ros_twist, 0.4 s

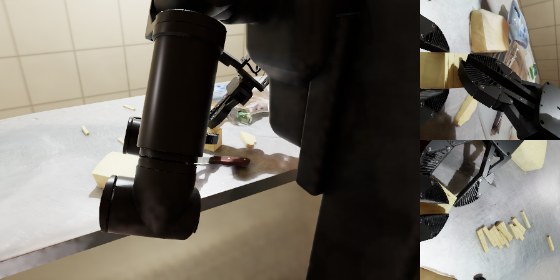R 392 8 75, 25 60 -76, 93 -38 1, 14. L 368 34 47, 50 -76 -41, -84 -55 0, 52. Camera -426 426 504, 79 -40 -47, -45 -89 0

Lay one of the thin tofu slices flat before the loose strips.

right_twist: {linear: {x: -0.002, y: 0.002, z: 0.000}, angular: {x: 0.00, y: 0.01, z: 0.01}}
right_gripper: {position: 0.014}
left_twist: {linear: {x: -0.016, y: 0.024, z: 0.007}, angular: {x: 0.00, y: 0.00, z: 0.00}}
left_gripper: {position: 0.049}
